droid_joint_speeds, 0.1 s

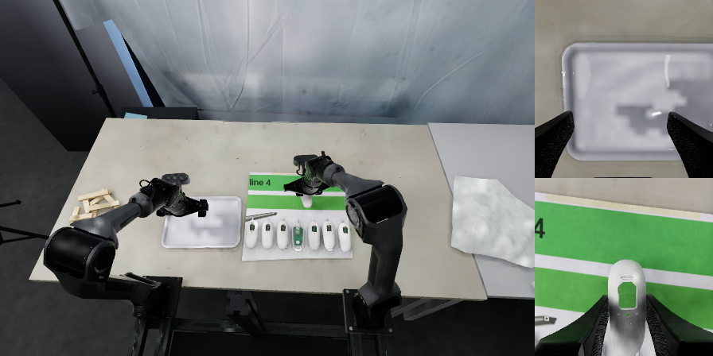R joints 24 111 -66 0 37 15, 361 -142 59, 22 7 -97, 16 -99 -3, 36. L joints -17 84 -39 7 39 -22, 258 243 87, 24 2 -97, 3 -100 -2, 99. Camera -164 -47 931, 55 4 -83, 5 -100 -1

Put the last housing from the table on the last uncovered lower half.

[0.64, -0.66, 0.92, -0.47, -0.26, 1.42, 0.69, 0.22, 0.00, 0.03, -0.02, -0.04, 0.25, 0.01]
